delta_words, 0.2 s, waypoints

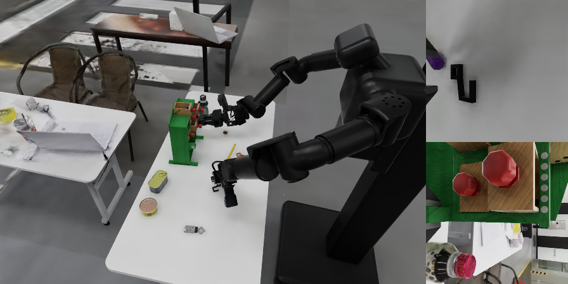R -66 916 1124, -96 27 11, 12 0 99, 16. L 30 997 810, -15 82 55, -97 0 -25, 32. Camera 1042, 0 69 73, 100 0 0

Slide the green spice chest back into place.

R right 9 up 1 near 3 cw 1 tipleft 1 close 16 L right 0 tipaway 0 open 1
